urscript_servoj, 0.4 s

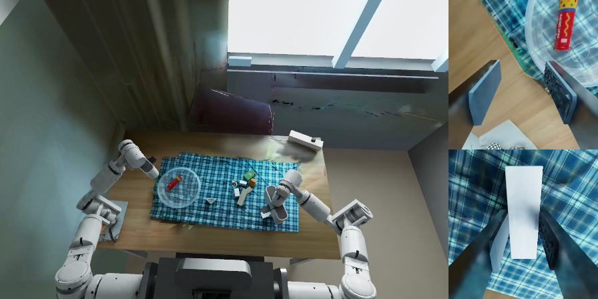R joints -41 69 35 -93 52 106 -55, 366 -248 31, 0 0 -100, 94 35 0, 27. L joints -138 -73 135 -89 -45 107 -7, 512 354 133, 8 -6 -99, -63 -77 -1, 41. Camera 22 -21 1288, 49 1 -87, 4 -100 1
servoj([-0.7141, 1.2089, 0.6098, -1.6314, 0.9029, 1.8551, -0.9641]) # right
rq_move(182) # right
servoj([-2.4169, -1.2748, 2.3532, -1.5586, -0.7894, 1.8691, -0.1205]) # left
rq_move(142) # left

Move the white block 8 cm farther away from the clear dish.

servoj([-0.7160, 1.0155, 0.6585, -1.7643, 1.0066, 1.8615, -1.0004]) # right
rq_move(255) # right
rq_move(143) # left
